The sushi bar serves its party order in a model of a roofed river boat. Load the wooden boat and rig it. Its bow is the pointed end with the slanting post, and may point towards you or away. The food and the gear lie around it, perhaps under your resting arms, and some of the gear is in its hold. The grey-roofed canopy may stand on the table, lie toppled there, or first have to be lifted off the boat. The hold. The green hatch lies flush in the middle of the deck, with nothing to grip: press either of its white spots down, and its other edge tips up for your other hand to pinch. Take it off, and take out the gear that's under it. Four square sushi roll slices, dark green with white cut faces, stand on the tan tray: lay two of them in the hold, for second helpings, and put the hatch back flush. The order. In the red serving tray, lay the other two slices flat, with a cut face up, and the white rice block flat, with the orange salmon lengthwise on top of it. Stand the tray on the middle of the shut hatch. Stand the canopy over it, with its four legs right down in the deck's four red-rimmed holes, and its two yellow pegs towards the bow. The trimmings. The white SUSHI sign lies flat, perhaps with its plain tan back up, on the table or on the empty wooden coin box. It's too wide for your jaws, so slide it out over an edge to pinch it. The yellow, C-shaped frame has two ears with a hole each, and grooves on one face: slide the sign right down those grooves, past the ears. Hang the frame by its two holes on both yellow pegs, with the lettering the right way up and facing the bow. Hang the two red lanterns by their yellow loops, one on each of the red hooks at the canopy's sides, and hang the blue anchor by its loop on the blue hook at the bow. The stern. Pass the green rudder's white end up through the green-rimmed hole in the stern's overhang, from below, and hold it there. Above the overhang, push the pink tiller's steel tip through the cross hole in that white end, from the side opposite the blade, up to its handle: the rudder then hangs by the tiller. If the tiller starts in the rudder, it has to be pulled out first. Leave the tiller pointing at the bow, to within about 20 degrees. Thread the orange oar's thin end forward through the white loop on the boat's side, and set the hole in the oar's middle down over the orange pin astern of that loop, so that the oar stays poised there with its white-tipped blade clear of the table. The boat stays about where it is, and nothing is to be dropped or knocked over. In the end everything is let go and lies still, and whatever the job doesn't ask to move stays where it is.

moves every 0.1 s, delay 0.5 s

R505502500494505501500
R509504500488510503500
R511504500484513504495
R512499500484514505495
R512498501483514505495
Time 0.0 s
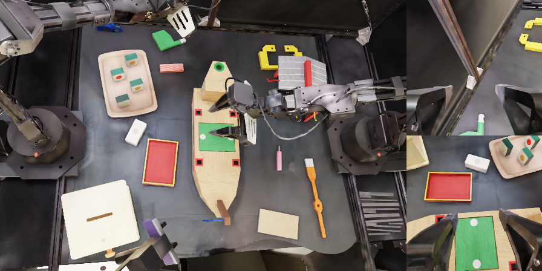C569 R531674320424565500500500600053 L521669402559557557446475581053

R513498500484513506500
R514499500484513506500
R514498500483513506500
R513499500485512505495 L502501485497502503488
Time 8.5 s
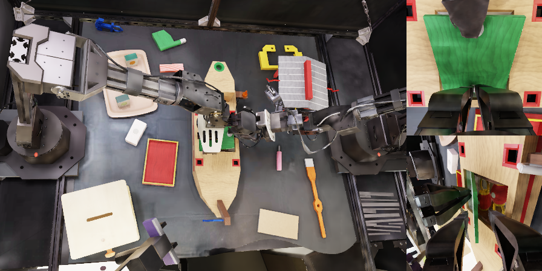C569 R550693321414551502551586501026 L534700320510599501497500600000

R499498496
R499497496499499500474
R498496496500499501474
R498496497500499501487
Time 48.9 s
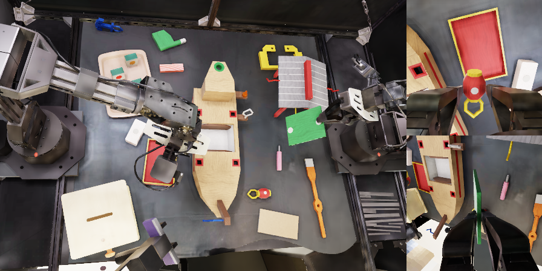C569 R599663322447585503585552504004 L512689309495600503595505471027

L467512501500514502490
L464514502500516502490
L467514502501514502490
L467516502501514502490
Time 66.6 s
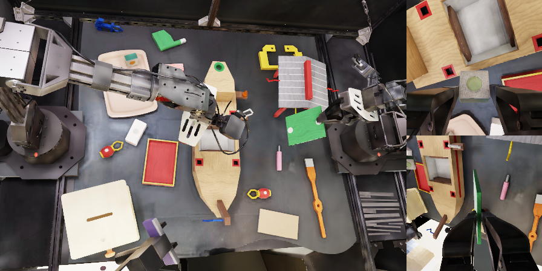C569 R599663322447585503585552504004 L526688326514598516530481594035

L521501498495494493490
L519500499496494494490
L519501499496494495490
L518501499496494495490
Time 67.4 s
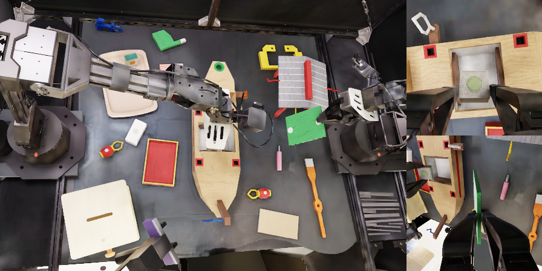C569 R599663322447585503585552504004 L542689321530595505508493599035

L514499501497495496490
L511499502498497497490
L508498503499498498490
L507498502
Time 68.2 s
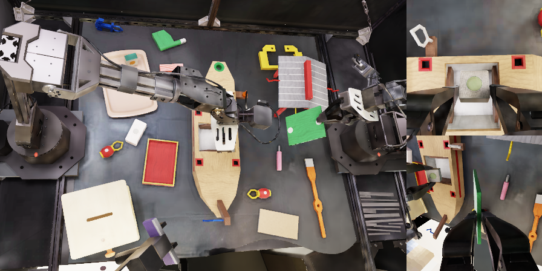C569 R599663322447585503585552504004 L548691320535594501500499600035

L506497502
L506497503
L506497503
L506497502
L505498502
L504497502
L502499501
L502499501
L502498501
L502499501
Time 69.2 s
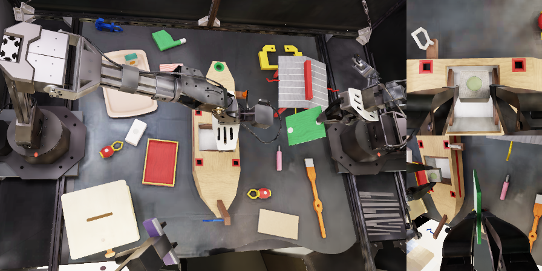C569 R599663322447585503585552504004 L549691320536593501499499600035

L502499501
L502498501
L501499501
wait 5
L498512500500500499490
L497521499500500498490
L494524500
L494523500499499500490
L494522500
L495519500
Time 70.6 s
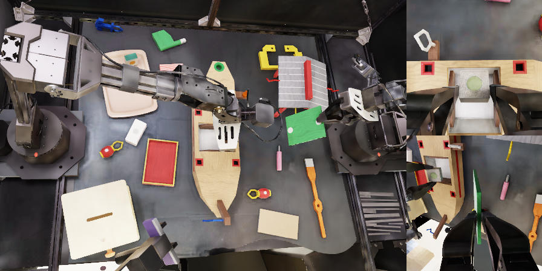C569 R599663322447585503585552504004 L550690320538593501499499600035

L495518500
L495515500
L494515501
L494514499
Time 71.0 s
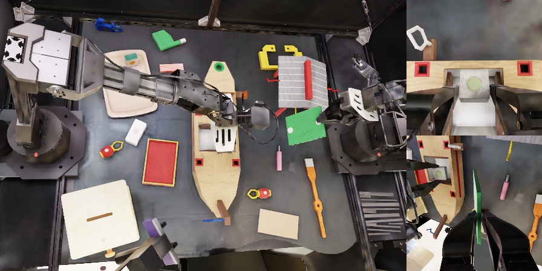C569 R599663322447585503585552504004 L550696320540591501498499600035

L494513500
L495509500
L494507499
L498503500501501501490
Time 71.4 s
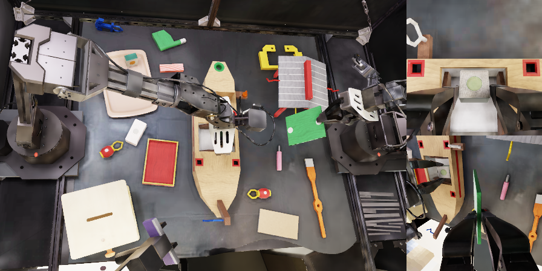C569 R599663322447585503585552504004 L550700320541591501498500600035

L500500499501501500490
L499501500500500500514
L499500499500500500506
hold
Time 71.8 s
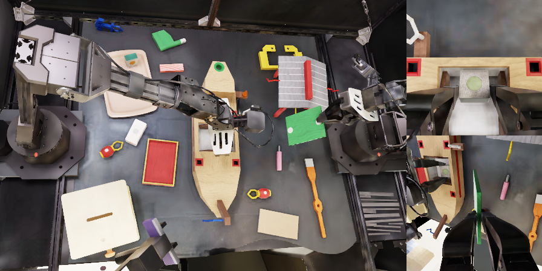C569 R599663322447585503585552504004 L550702320541591501498500600035

hold
hold
hold
L498501499
hold
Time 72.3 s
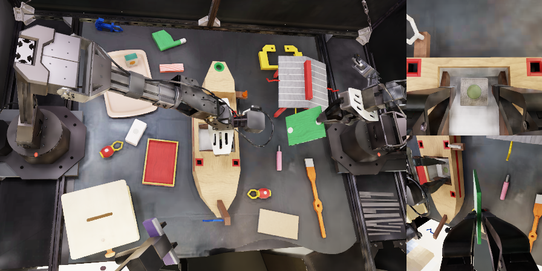C569 R599663322447585503585552504004 L550702320541591501498499600042

L498501499
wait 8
L500492500
L500485500
L500479500
L503474501
L493475508501502499500
L480479515502504502500
L470483521502505503500
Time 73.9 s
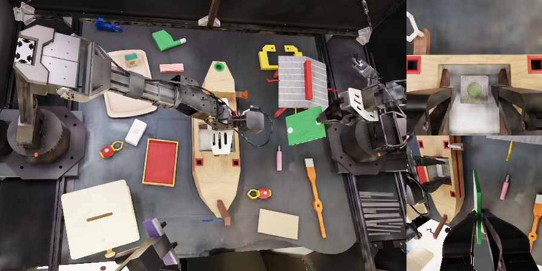C569 R599663322447585503585552504004 L549703320539592501498499600041

L476490517501503503500
L474494517501504504500
L469496516501506505500
L464495520501507506500
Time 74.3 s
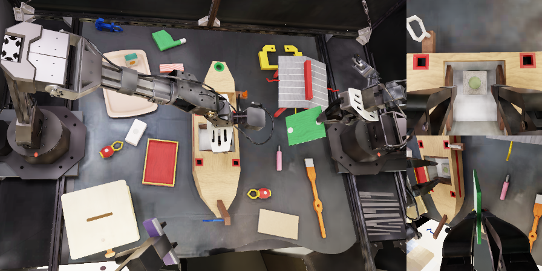C569 R599663322447585503585552504004 L548697320539592501499499600041

L474496517500504504500
L474499517499506506500
L470502519499509507500
L465503524499511508500
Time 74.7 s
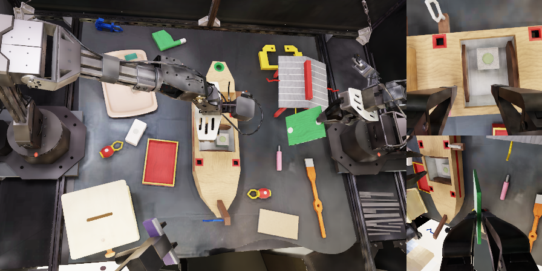C569 R599663322447585503585552504004 L537692327534594501506496600041

L476502517499506505500
L476503516497509506500
L473505518496514507500
L475505518496512506500
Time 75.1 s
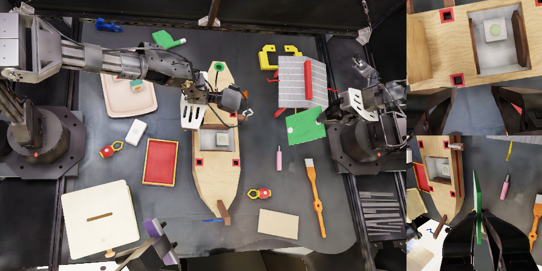C569 R599663322447585503585552504004 L527691332529596499516496599041

L474506521493512505506
L472505519491516505506
L471506521489518504506
L471507521488519503500
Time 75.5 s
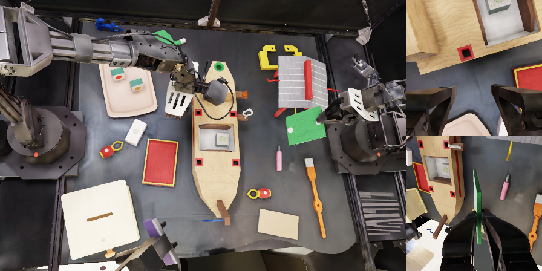C569 R599663322447585503585552504004 L517691339521598495529498596041

L474509519487518500500
L477508519486518497500
L479507520486517494500
L480507520485516493500
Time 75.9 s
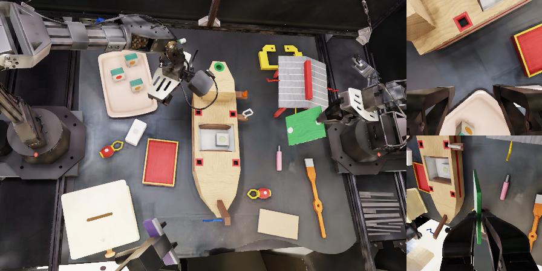C569 R599663322447585503585552504004 L508692346514598485548506588046

L481507520485515490500
L482508520486514488500
L483508519487511487505
L486508516489509488505
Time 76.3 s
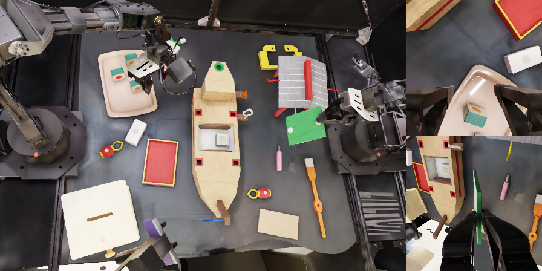C569 R599663322447585503585552504004 L497694353510595470568516572048

L489506514491507489500
L495504509493504493500
L496504507494503493500
L497504506495503493500
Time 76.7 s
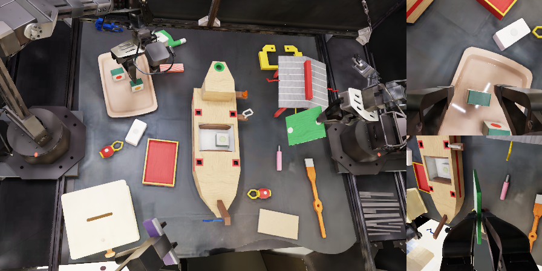C569 R599663322447585503585552504004 L489697360514588455583515554049

L496504506495502493500
L496504507496501494500
L497503506496502494500
L497503506496502494500
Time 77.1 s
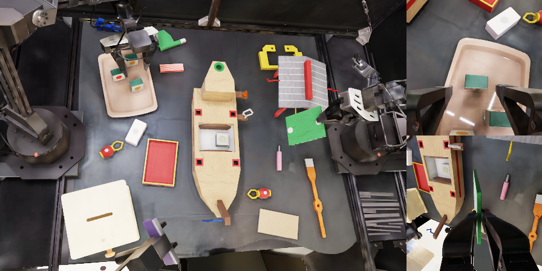C569 R599663322447585503585552504004 L485698364520582447588508546052

L497503505496502494500
L498502504497501496500
L501501502497500498500
L502501500497500499500
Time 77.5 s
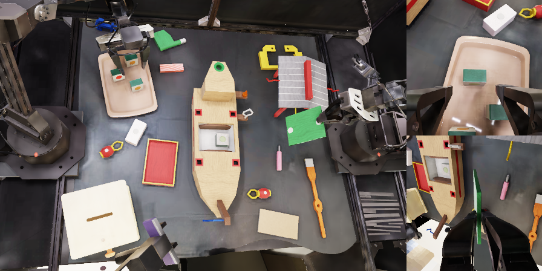C569 R599663322447585503585552503004 L483699366524579444590503543052

L503502500497500499500
L502502500
L502501501
L502501500
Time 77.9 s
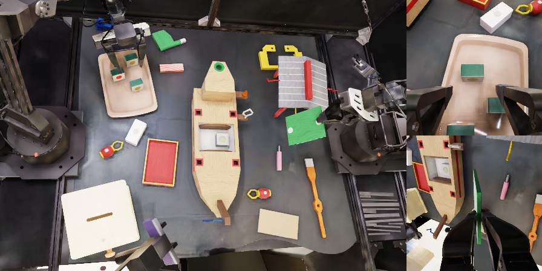C569 R599663322447585503585552503004 L481700367527577442591499541052

L502501500
L502501500
L502501501
L502501500
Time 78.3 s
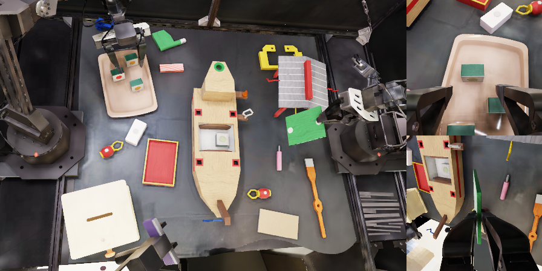C569 R599663322447585503585552503004 L481700367527577442591499541052

L502501501
hold
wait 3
L502508492
L504514486
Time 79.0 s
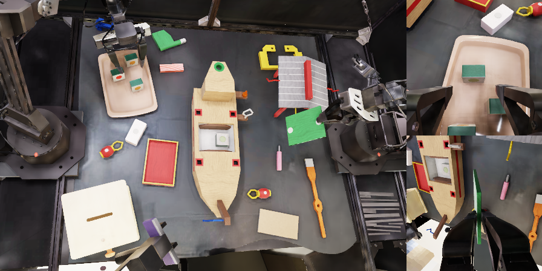C569 R599663322447585503585552503004 L482700367527576441591500541052

L504518482
L504517480498502500500
L502511484
L502509486
L501510487
L502510487
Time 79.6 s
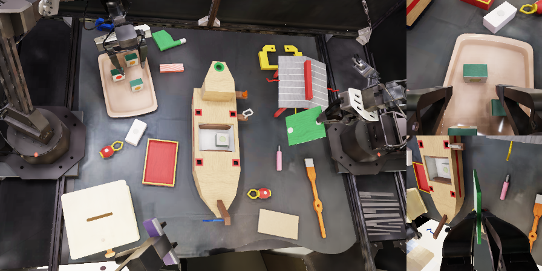C569 R599663322447585503585552503004 L482702367529576442591498542052

L501509488
L501509488
L501506489
L500504491
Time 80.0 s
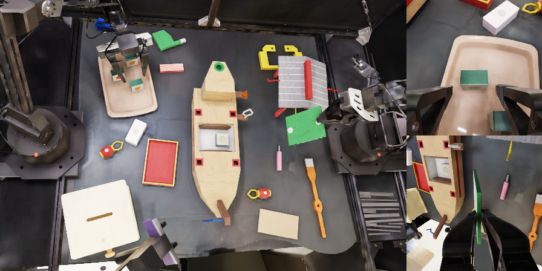C569 R599663322447585503585552503004 L484706363529575441591498541052

L500502495500500501500
L500501498
L501501498
L500500497
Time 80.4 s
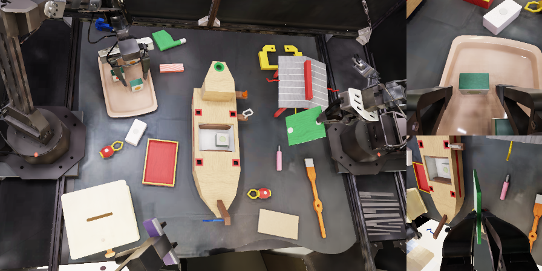C569 R599663322447585503585552503004 L484708361529575441591498541052

L500500497500501501460
L500501497500501501460
L500501497500500501461
L500501497500501501465
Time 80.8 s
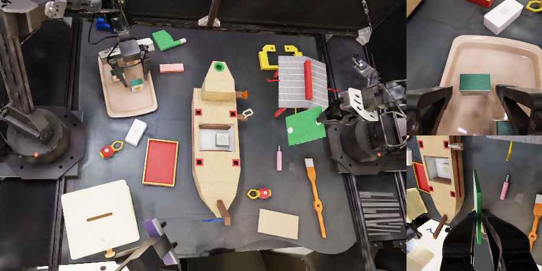C569 R599663322447585503585552503004 L485709361529576441591498541052

L500501497500501501466
L500501497500500501465
L501500497
L500501497
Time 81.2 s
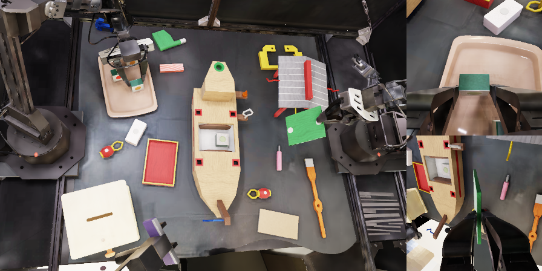C569 R599663322447585503585552504004 L485709361529576441591498541036

L500500498
L500501497
L500501497
L500501497
L500500497
L500500497
L500501497
L500501497
L500501497
L500500497
L500501497
L502483496499500504490
L505465495499499506490
L512462494500499512490
L516471491501498517490
L519481490503497519490
L520486489504497520490
L520488489505496520490
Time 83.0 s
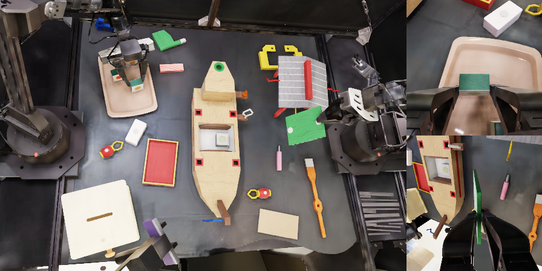C569 R599663322447585503585552504004 L485706361527575440590501543036

L521489489506495519490
L520491487507494519490
L521490487508494519490
L522490486510494518490
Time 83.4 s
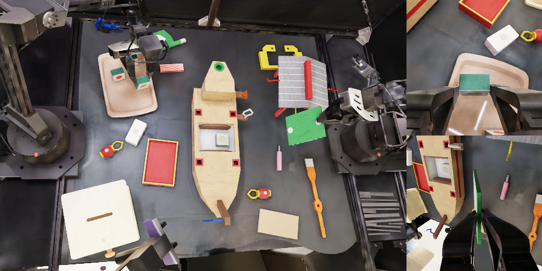C569 R599663322447585503585552504004 L490698358514579440585521547036

L521489485511493517490
L522489483512493515490
L521489484513492515490
L523489483514492513490
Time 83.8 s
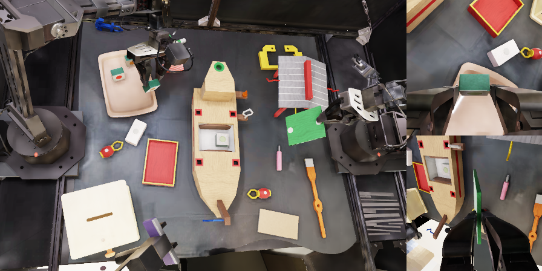C569 R599663322447585503585552504004 L497694354499584445573538556035

L524490482515491512490
L525490481516490510490
L526491480516490509490
L527492478517490508490
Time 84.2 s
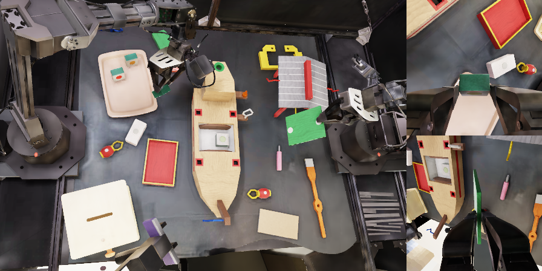C569 R599663322447585503585552504004 L504691349485587454556546569035

L528493477517490507490
L529495475518489505490
L531497474518488504490
L531499473517489502490
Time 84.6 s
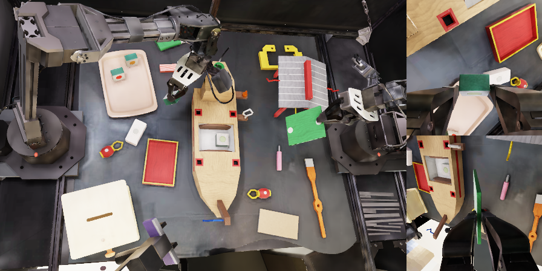C569 R599663322447585503585552504004 L511688343475591466538542582035

L528500475515491501490
L524500480513493499490
L519500484511494499490
L516500487508495498490
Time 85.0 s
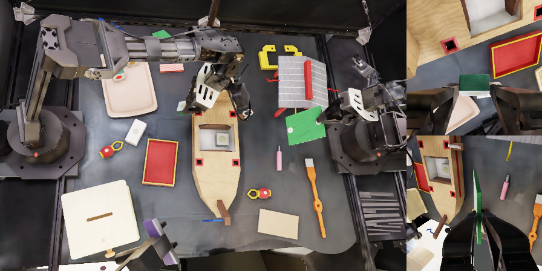C569 R599663322447585503585552504004 L521687335469593479520528594035

L514500490507496498490
L512499491506497497490
L510499491505497498490
L510498493505497497490
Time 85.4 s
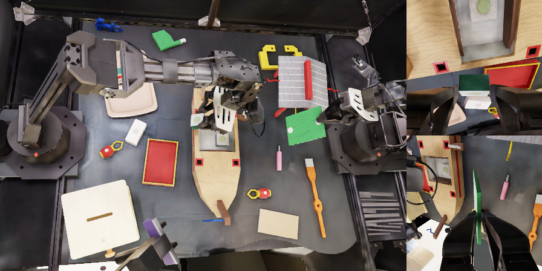C569 R599663322447585503585552504004 L529688327467594490508513599035

L509498494505498498490
L509497494505498497490
L508497493504498498490
L506497495503499498490
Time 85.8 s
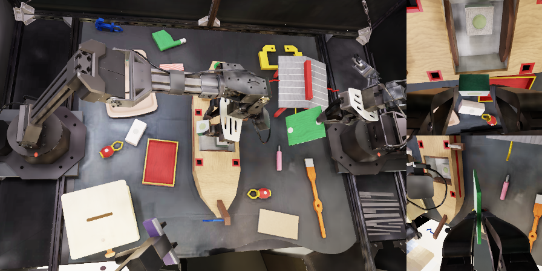C569 R599663322447585503585552504004 L533689323467594495502506600035

L505495498502500498490
L504495499
L503495500
L503495500
